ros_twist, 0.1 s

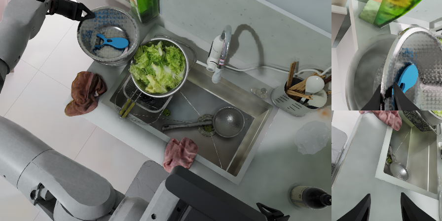R 209 -245 148, 31 71 -63, 79 17 59, 37. L 538 658 178, 47 -58 -66, -16 -79 59, 14. Camera 142 88 1202, 20 11 -97, 50 -87 0

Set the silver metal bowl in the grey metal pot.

right_twist: {linear: {x: 0.000, y: 0.000, z: 0.000}, angular: {x: 0.00, y: 0.00, z: 0.00}}
right_gripper: {position: 0.038}
left_twist: {linear: {x: 0.000, y: 0.027, z: -0.018}, angular: {x: 0.00, y: 0.00, z: 0.00}}
left_gripper: {position: 0.000}
